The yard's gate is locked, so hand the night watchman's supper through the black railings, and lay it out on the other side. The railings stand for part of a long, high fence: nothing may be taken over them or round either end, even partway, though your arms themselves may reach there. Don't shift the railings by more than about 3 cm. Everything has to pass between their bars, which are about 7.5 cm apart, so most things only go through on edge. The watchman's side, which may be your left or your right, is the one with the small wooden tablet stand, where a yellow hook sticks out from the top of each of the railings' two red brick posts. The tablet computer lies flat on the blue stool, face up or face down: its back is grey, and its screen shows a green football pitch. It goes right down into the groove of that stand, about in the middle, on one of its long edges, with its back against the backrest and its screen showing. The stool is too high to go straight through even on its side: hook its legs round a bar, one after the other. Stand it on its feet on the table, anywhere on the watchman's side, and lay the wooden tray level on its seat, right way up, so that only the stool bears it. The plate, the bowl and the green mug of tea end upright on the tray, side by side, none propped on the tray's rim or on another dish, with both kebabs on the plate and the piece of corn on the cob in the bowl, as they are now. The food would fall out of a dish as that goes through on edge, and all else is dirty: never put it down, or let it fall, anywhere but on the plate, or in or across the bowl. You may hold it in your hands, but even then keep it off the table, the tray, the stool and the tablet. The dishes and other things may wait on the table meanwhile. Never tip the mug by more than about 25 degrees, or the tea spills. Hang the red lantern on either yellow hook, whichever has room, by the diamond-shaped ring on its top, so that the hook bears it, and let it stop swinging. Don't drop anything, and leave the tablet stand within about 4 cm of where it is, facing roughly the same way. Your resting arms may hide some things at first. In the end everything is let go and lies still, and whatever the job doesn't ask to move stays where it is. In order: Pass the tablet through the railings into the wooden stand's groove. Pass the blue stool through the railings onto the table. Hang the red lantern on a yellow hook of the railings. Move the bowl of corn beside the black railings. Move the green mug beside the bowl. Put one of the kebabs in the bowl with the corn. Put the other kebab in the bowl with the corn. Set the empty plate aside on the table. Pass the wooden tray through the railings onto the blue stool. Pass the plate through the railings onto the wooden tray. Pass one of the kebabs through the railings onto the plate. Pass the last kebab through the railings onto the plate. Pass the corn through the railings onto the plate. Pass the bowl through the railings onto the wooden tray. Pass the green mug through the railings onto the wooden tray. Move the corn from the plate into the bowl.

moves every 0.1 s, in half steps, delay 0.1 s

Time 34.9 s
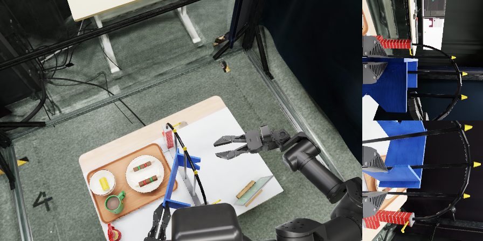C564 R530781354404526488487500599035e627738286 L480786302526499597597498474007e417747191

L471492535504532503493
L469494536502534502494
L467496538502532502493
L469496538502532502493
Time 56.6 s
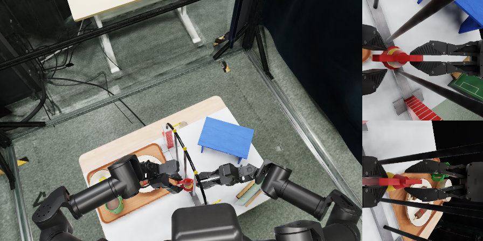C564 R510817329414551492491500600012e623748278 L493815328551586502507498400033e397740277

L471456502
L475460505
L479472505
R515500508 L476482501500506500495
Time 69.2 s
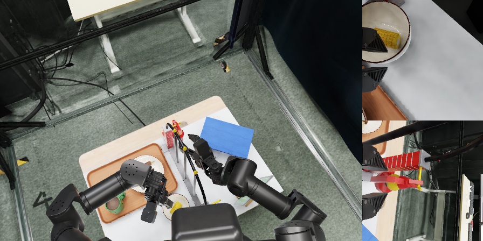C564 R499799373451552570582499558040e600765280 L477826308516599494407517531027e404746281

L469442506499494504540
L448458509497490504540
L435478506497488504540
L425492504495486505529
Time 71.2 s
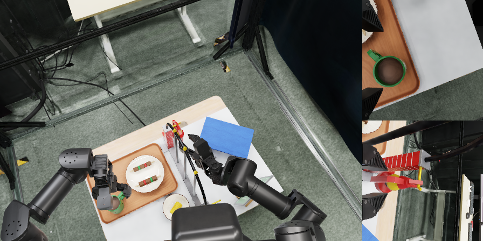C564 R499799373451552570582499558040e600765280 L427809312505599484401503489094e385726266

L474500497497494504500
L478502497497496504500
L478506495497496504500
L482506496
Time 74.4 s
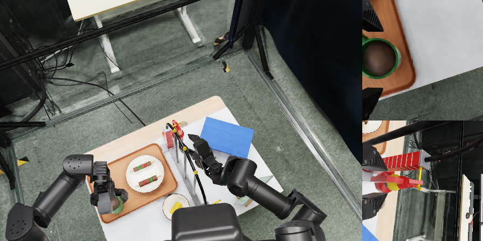C564 R499799373451552570582499558040e600765280 L421824309502598482401499484094e386730266

L505532493
L504518497500500498460
L502506498500500498460
L502500502500500500460
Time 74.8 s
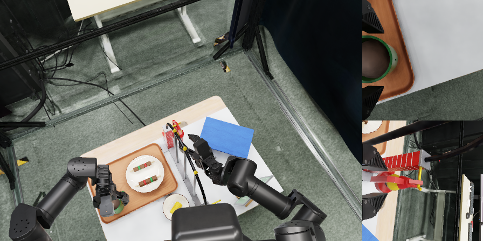C564 R499799373451552570582499558040e600765280 L422829307503598482401500484080e387732266

L500500502500500500460
L500500502500500500460
L502500502500500500460
L502500502500500500460
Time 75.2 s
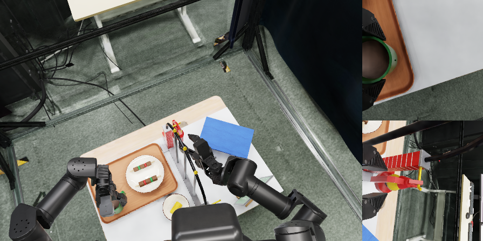C564 R499799373451552570582499558040e600765280 L422829307502598482401499484068e387732266

L504482503
L504462501
L525458495502498500490
L546464488
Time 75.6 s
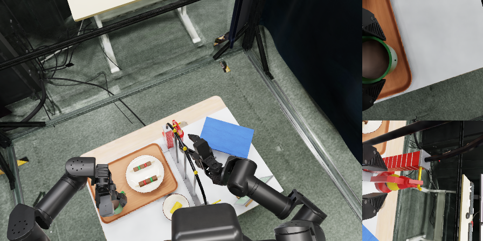C564 R499799373451552570582499558040e600765280 L423825307502598481401499483068e386731265

L566478476500498500490
L566492470
L567500468500498500490
L568502471500496500490
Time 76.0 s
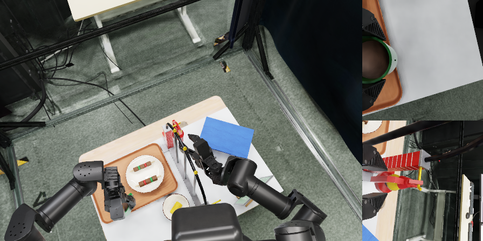C564 R499799373451552570582499558040e600765280 L434822302501598482402498480068e386730263

L566500472500496500490
L562498472500496498490
L556496475
L551496476500496498490e508522497
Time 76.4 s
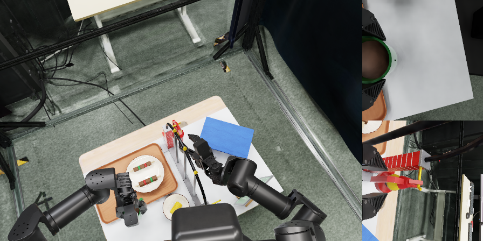C564 R499799373451552570582499558040e600765280 L446822297502598482403498476068e386733263

L549496480e508522497
L543498483500496498490
L527498491
L521500493
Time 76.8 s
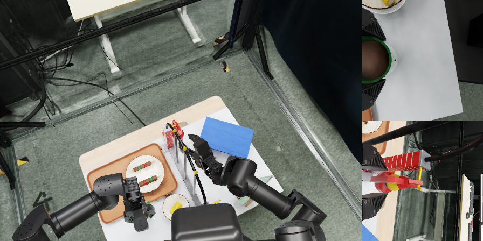C564 R499799373451552570582499558040e600765280 L454821293503598483404498473068e388736262

L521502493500498498490
L523502491
L517506494
L517508496
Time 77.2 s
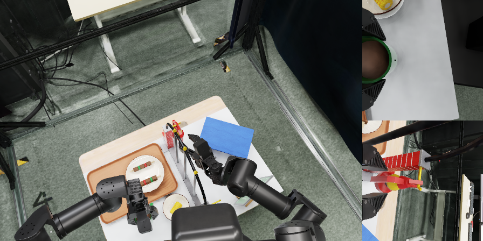C564 R499799373451552570582499558040e600765280 L457822292504598483404499472068e388738262

L515508496
L510510497
L508512499
L506508501
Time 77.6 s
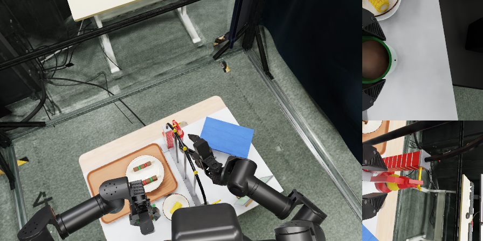C564 R499799373451552570582499558040e600765280 L459824291504598483404499472068e389739263

L504502501
hold
hold
L502508500
L504516501500498498490
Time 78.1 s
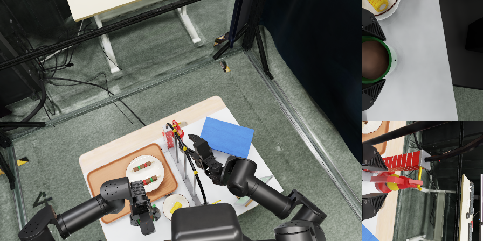C564 R499799373451552570582499558040e600765280 L459825291504598483404499472068e390740263

L504520499
L502520498
L502518498
L502518498
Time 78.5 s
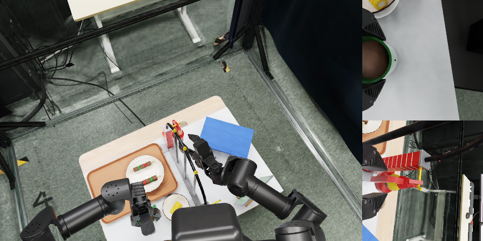C564 R499799373451552570582499558040e600765280 L459829291505598483404500471068e390741263

L504510499498502500527
L504504501498502500526
L502500500498500500524
L500498502500500500512
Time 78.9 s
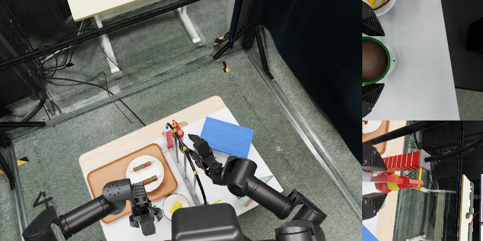C564 R499799373451552570582499558040e600765280 L460830290505598482404499472086e391742263

L499480506
L497462510
L496436518
L495420522
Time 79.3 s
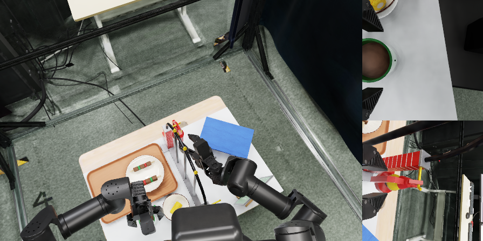C564 R499799373451552570582499558040e600765280 L459825291505598481404499472094e390740263

L499430526504494499460
L503450527504488499460
L506472533504474501460
L512486546506466503473
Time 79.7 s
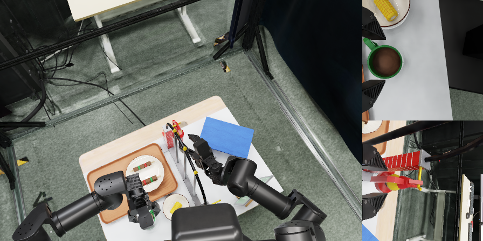C564 R499799373451552570582499558040e600765280 L459814295506598483406500465064e388736263

L514498550504462503487
L516504548502462500494
L510510550500460498500
L508510549498460498500
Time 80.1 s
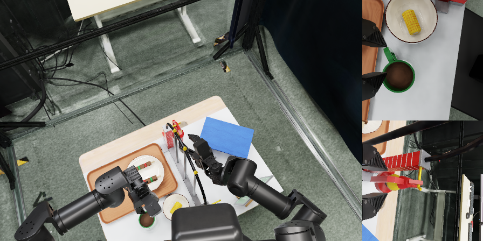C564 R499799373451552570582499558040e600765280 L462813305509599487419500441045e389738265

L504512549496460497500
L502512549497460496500
L496512546497460494500
L494512544495460491500
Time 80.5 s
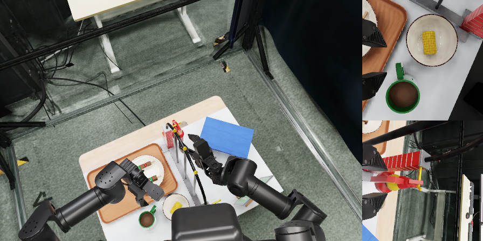C564 R499799373451552570582499558040e600765280 L462816314516598488440500420045e391740266

L491510541495460491500
L489510541495460489500
L487508537496462487500
L481508534496462487500
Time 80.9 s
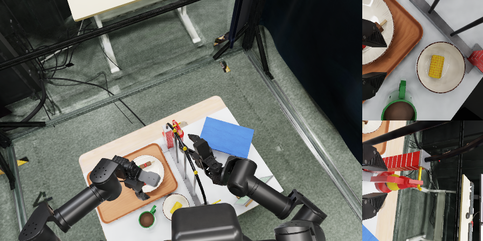C564 R499799373451552570582499558040e600765280 L461818322526596490464501407045e391741264

L476506529498462488500
L476504527498462486500
L475502523498462486500
L473502523498462486500
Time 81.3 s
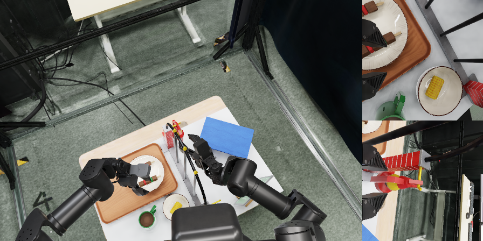C564 R499799373451552570582499558040e600765280 L457819328538592497491501400045e389740260

L473502519500462484500
L474502517502464484500
L481502508501478492500
L485500506501482492500
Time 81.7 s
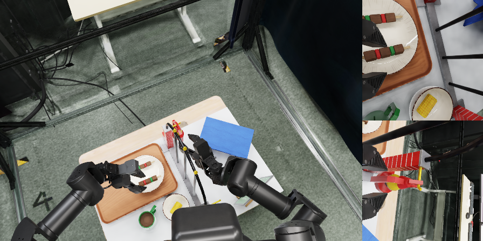C564 R499799373451552570582499558040e600765280 L453819331547588508516501401045e386737254

L489498507502478488500
L483500506501478490500
L487504504501478492500
L491506505501478492500
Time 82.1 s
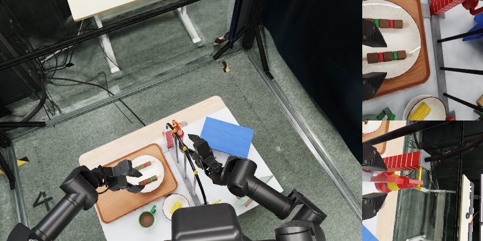C564 R499799373451552570582499558040e600765280 L451819333552584517530500405045e385735250

L496508501501484494500
L502508502501490496500
L502504502
hold
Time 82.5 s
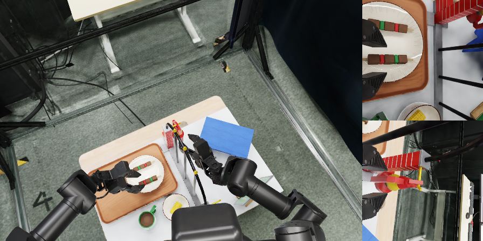C564 R499799373451552570582499558040e600765280 L450820333553582522540499408045e384734248

hold
hold
L509514507
L519526511
L525536509
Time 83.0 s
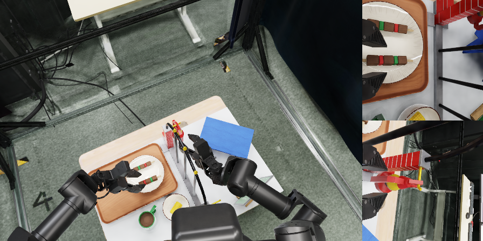C564 R499799373451552570582499558040e600765280 L451822334553582523540500408045e385736249

L525538511
L523534509
L519526509
L513520508
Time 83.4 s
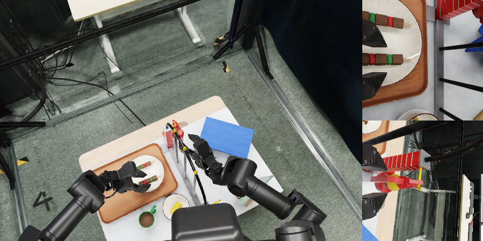C564 R499799373451552570582499558040e600765280 L456829336553582523540499408045e389743251

L509516505
L506508503500498500460
L502500502502498500460
L502498500500500500464
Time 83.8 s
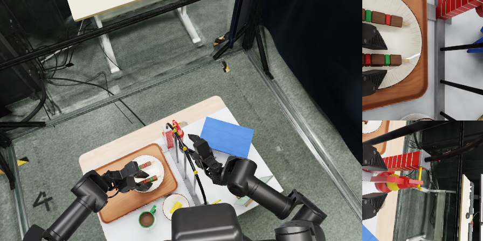C564 R499799373451552570582499558040e600765280 L457832337553582523541500409029e390745252

L500500498500500500478
L500500500500500500478
L500500500500500500478
L500482500
L500464498
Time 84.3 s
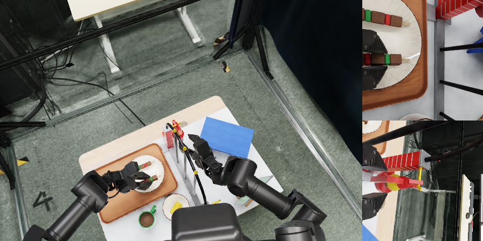C564 R499799373451552570582499558040e600765280 L457832336553582523541499409022e390745251

L515448490500496498490
L531444480500492498490
L545454466500490498490
L548464460500488498490
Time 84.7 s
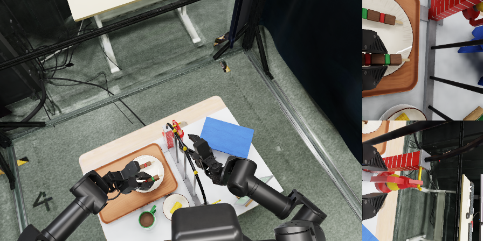C564 R499799373451552570582499558040e600765280 L461823334552581526546498411022e387741249

L550472454498488498490
L550474454498488498490
L551476452500488498490
L551480452500488498490e510518473
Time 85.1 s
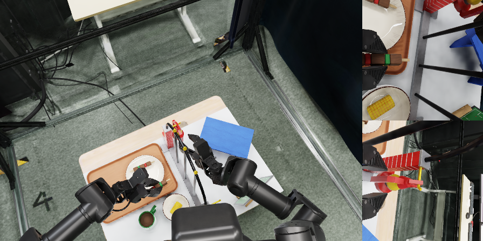C564 R499799373451552570582499558040e600765280 L471817325550581531555497417022e387740245

L549482450500490500490e514526474
L553482452500488498490
L548484456500490500490
L544488457500490500490
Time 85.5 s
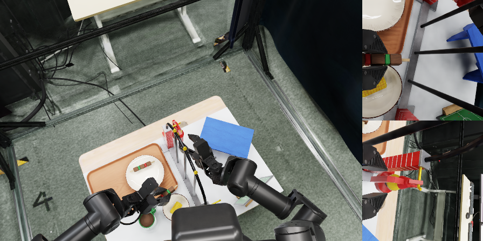C564 R499799373451552570582499558040e600765280 L480814316547581535563498422022e389744241

L541488463500490500490
L539492461500492500490
L535494466502492500490
L530498468500494500490
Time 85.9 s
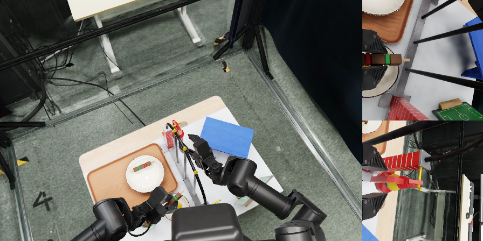C564 R499799373451552570582499558040e600765280 L487813309543581539568499427023e394751237

L521500479
L516502484500498500490
L514504486500496500490
L516504482
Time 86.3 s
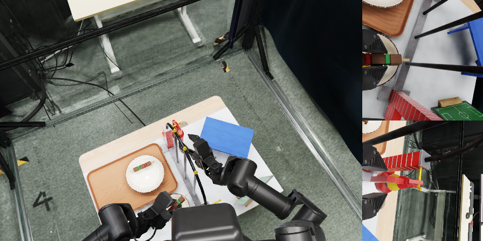C564 R499799373451552570582499558040e600765280 L491813305541581541571499429023e397754234

L512506487500498500490
L509508491
L511510489500498500490
L507512493
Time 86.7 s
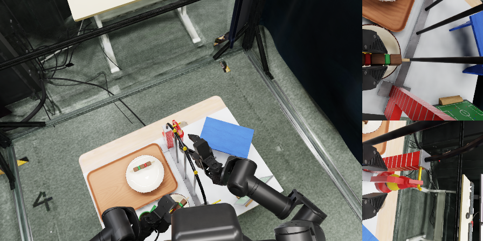C564 R499799373451552570582499558040e600765280 L492815303541582541572500430023e398756232

L505512495
L503508496
L500504498
hold
